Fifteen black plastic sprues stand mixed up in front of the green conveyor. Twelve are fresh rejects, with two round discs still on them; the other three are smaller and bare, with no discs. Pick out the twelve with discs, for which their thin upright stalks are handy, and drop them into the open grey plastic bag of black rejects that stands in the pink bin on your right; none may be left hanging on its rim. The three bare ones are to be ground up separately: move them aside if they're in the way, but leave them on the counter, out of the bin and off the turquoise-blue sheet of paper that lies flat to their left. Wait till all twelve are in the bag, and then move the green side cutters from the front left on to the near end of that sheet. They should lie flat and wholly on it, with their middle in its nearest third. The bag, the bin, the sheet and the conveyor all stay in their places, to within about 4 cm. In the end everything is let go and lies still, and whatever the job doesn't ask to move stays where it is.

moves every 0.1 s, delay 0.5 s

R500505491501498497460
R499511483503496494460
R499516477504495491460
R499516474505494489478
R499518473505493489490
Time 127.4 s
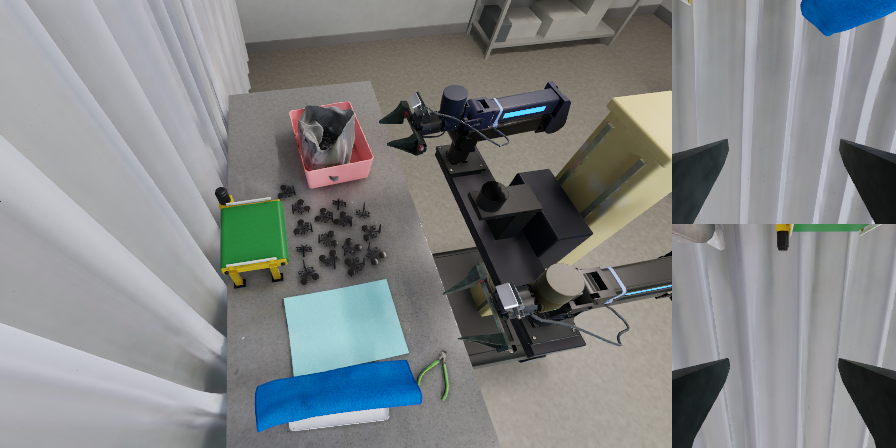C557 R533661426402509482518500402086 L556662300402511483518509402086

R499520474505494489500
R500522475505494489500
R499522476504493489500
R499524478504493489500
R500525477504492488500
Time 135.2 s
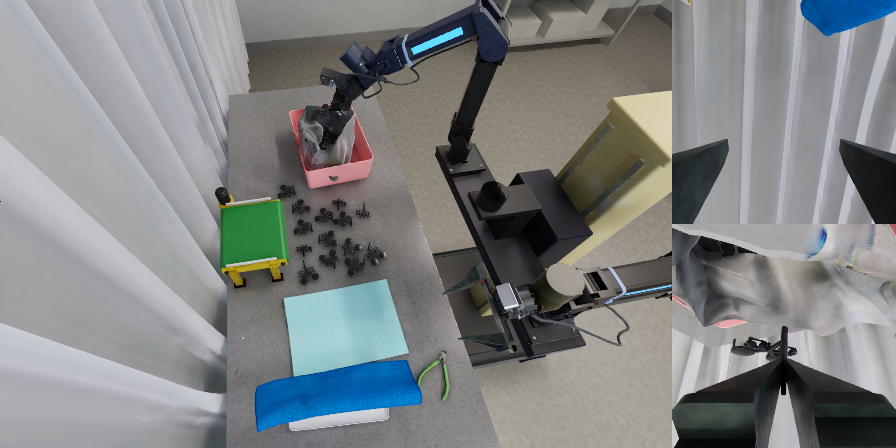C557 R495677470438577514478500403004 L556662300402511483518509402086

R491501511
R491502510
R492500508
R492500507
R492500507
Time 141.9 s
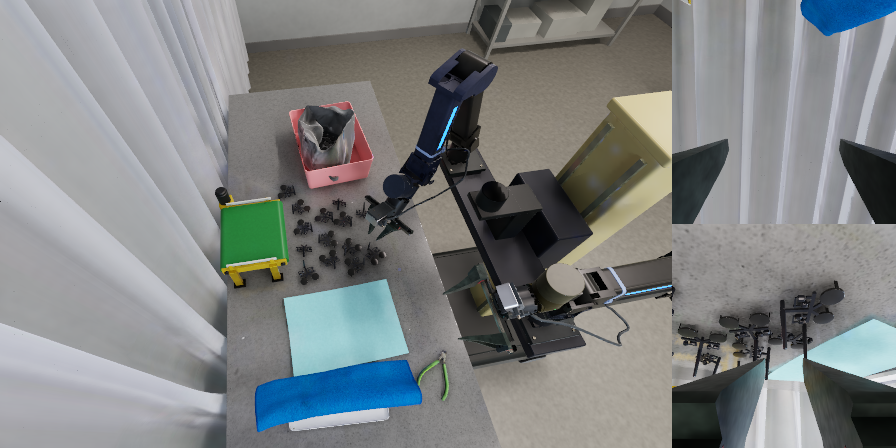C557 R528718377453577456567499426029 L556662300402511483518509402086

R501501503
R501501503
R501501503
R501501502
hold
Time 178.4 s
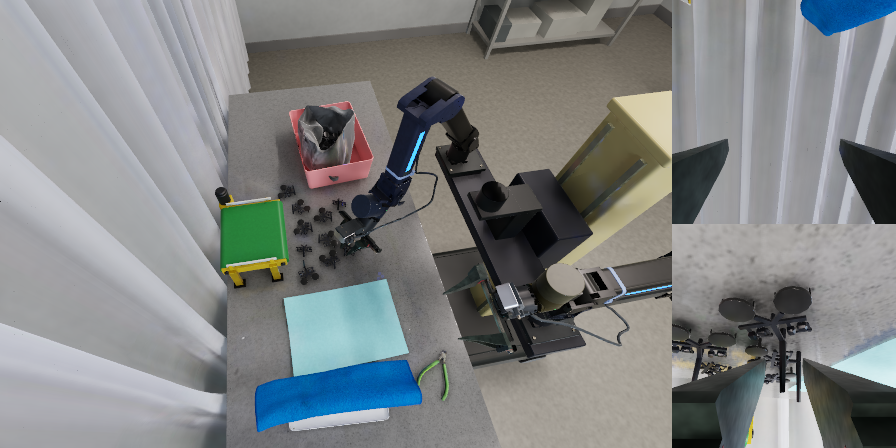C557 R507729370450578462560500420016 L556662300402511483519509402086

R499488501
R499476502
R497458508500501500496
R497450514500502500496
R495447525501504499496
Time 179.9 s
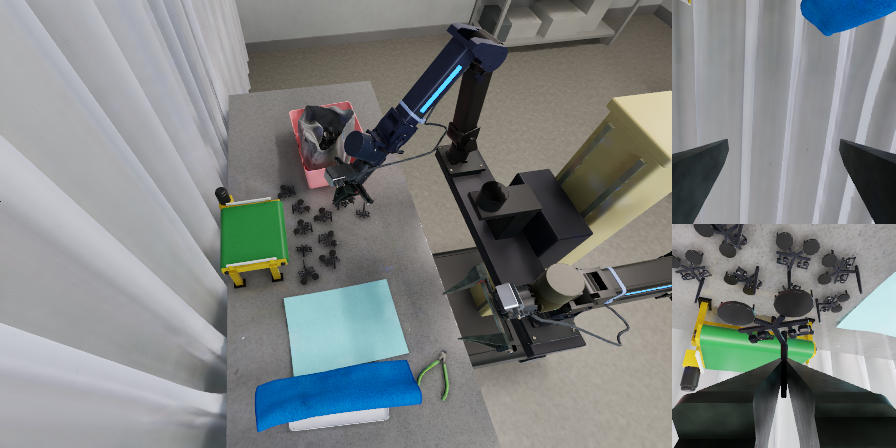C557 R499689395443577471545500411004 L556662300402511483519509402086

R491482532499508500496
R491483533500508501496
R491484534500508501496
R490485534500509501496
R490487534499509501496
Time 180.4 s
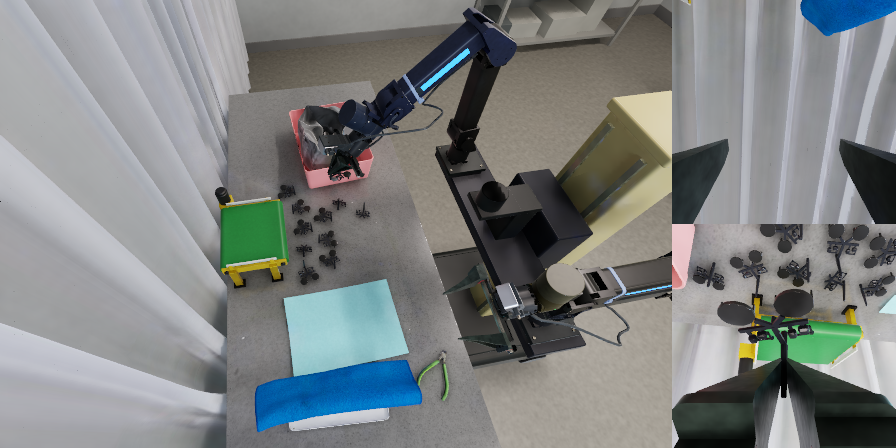C557 R495681411439577480531500405004 L556662300402511483519509402086

R490489535499509501496
R490491536500508500496
R490493535500508500496
R491494535499508500496
R491495535499508500496
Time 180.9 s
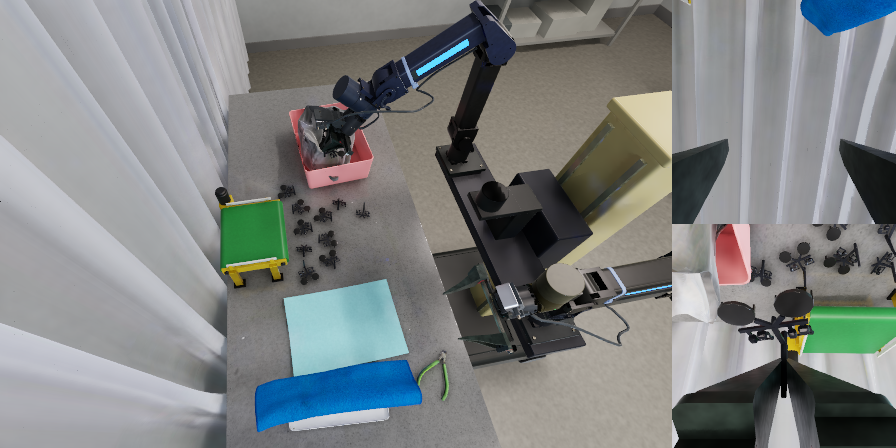C557 R491675428437577490516501401004 L556662300402511483519509402086

R490496535500508501496
R489498534500508501496
R489498535500509501496
R488498536500509501496
R488499537500509501496
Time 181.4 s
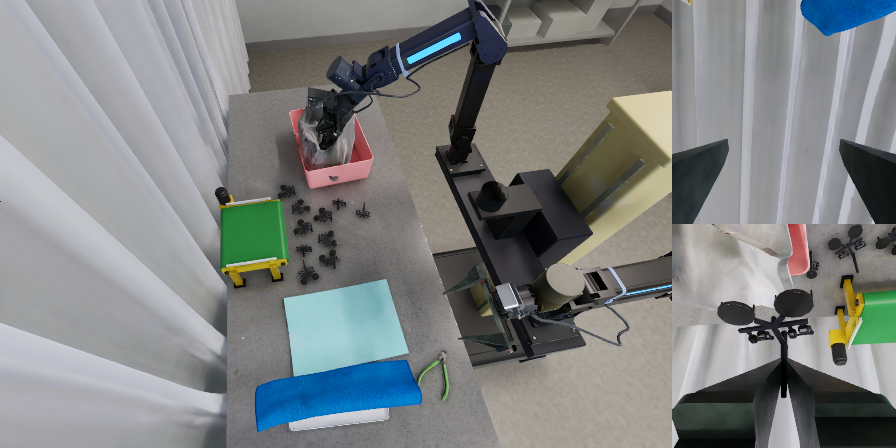C557 R486674446436577500501500400004 L556662300402511483519509402086

R489501537500510501496
R489502537500510501496
R489503536500508501496
R490503532500506501496
R492501523500504501496
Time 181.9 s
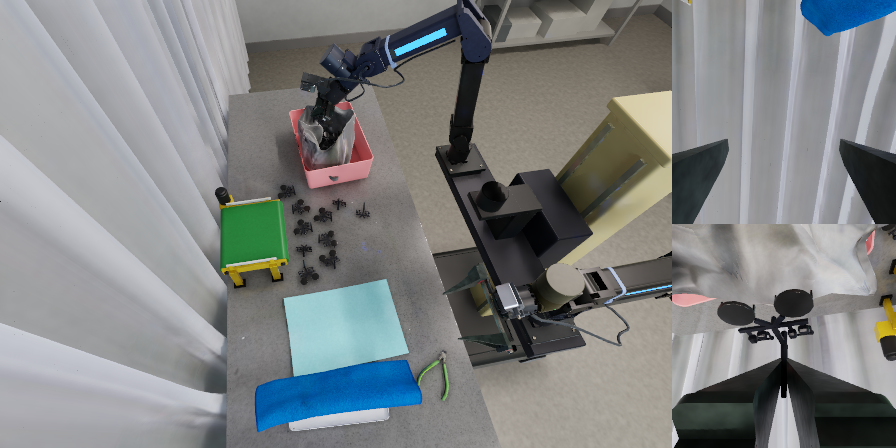C557 R482675463437577509487500401004 L556662300402511483519509402086

R493501518
R493501516
R494501515
R494499511500500502496
R495498509
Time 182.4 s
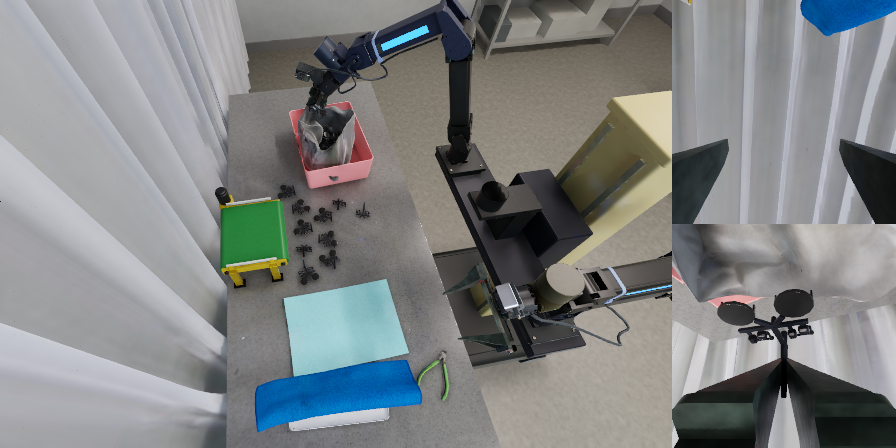C557 R478678478439578516475500403004 L556662300402511483519509402086

R495498507
R495498507
R495499507
R495499507
R496498505
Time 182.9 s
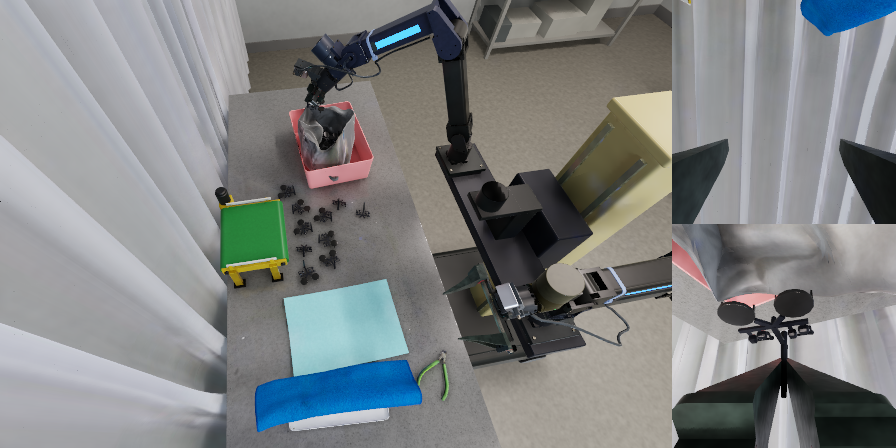C557 R476680484439577518473501404004 L556662300402511483519509402086

R497497502
R497496500
R497496500
R497497500
R499498500
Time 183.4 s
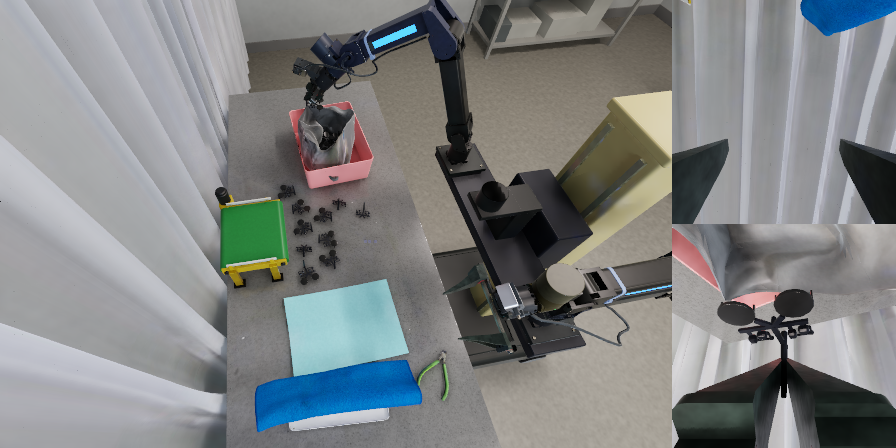C557 R476681488439577518472500404004 L556662300402511483519509402086

hold
hold
R499498500500500500527
R500496500500500500527
R503496490500500500519
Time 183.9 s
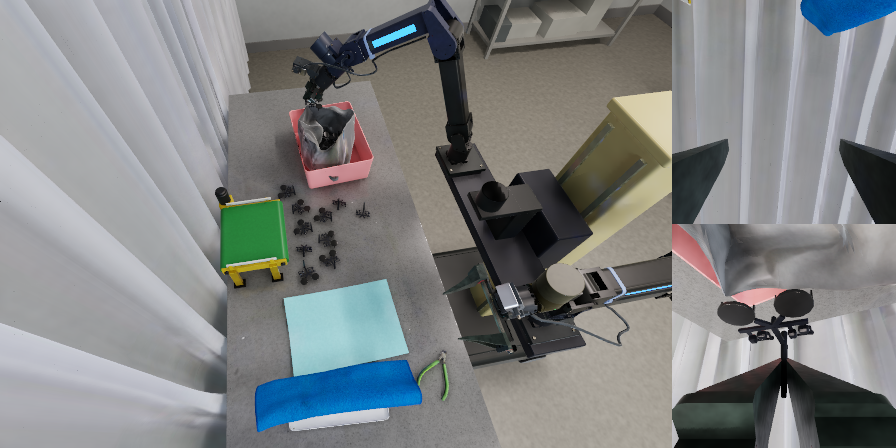C557 R475680488438577517473500404004 L556662300402511483519509402086

R507496480
R509494470500498500500
R510492467500497500500
R511493466500497500500
R512494465500497500500
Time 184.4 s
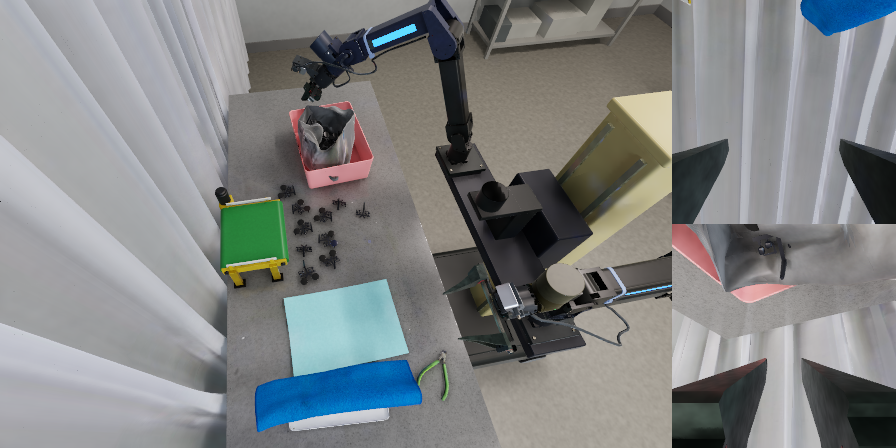C557 R475680487438577517473500404029 L556662300402511483519509402086

R512496465501497500500
R511497465501497500500
R511498465500497501500
R512499465500497501500
R511500466500497501500
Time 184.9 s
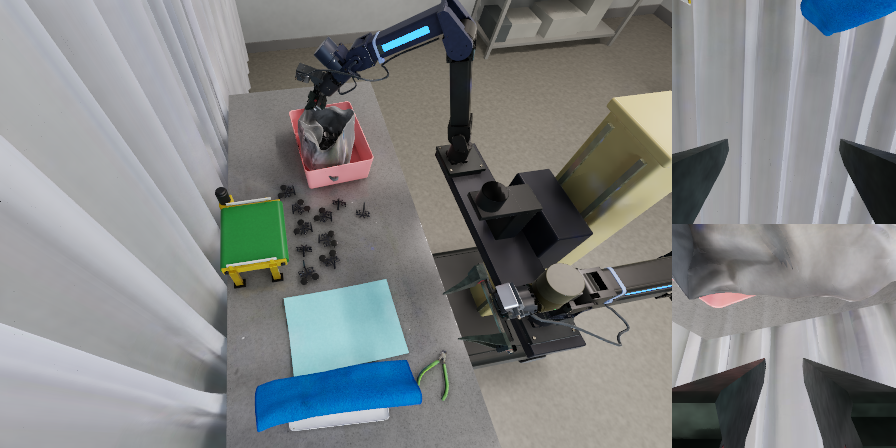C557 R479677471437577512481499402029 L556662300402511483519509402086

R511501466501497501500
R511503467501497501500
R511505467500497500500
R510507467500497500500
R511508467500498501500
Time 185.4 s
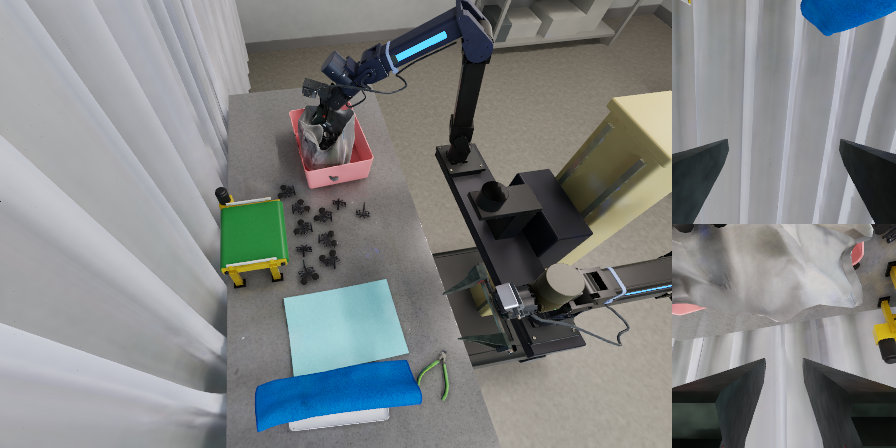C557 R484677453436577507489500401029 L556662300402511483519509402086

R511511468500498501500
R509512470500498501500
R509514471501497501500
R509516471501497501500
R509521473500497501500
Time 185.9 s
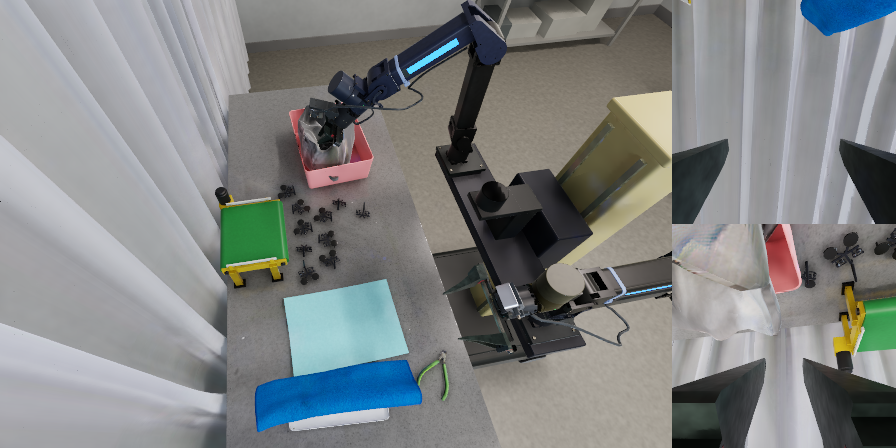C557 R490681435437577501497500400029 L556662300402511483519509402086

R508523474500498501500
R507525476500498501500
R506526478500498501500
R505528481501497501500
R505529481501497502500
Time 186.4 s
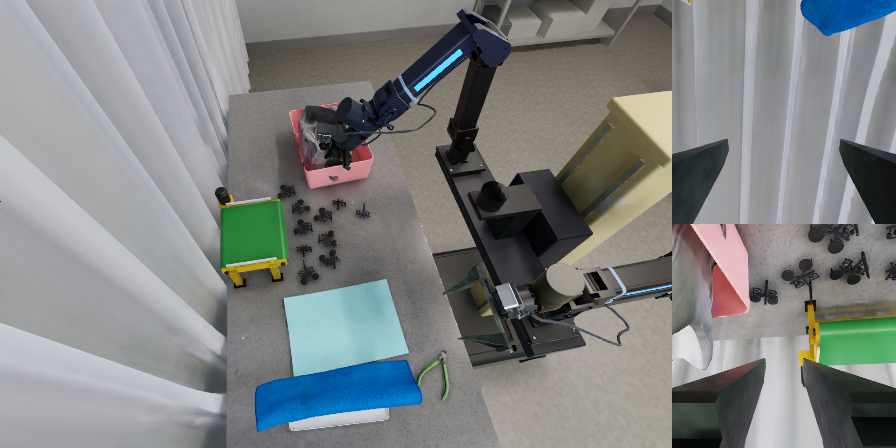C557 R494689420437577496506500400029 L556662300402511483519509402086

R504529484
R503526488500499501500
R501519494
R501516497
R502515498
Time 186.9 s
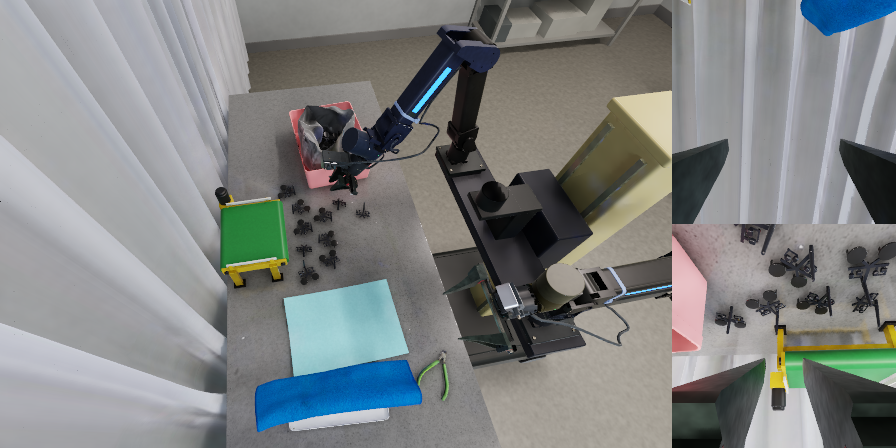C557 R498702409437577492513500401029 L556662300402511483519509402086

R502514499
R502511500
R501509501
R501508501
R502508501
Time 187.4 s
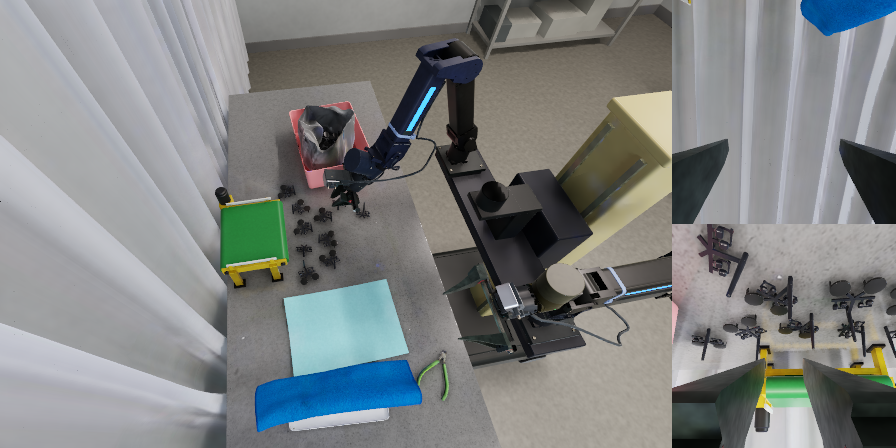C557 R498713404437577490515499401029 L556662300402511483519509402086

R502508501
R502508502
R502505502
R502502503
R502501503
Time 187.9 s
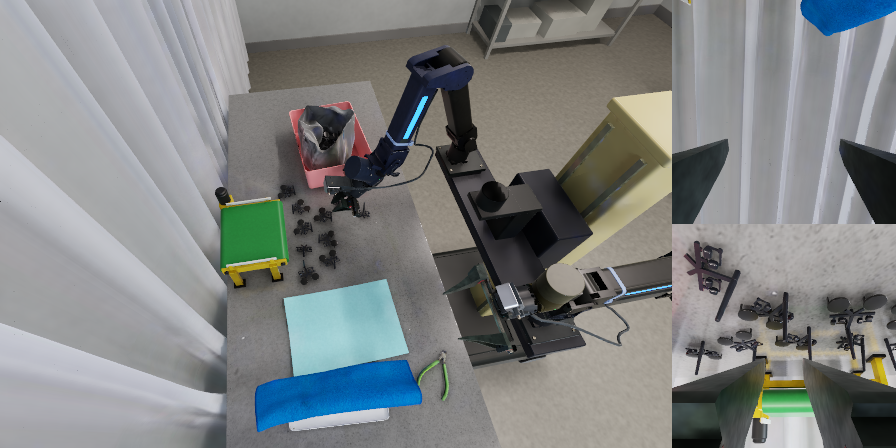C557 R499717403437577490515499401029 L556662300402511483519509402086

R502501503
R502501503
R502501503
R502501503
R501501502
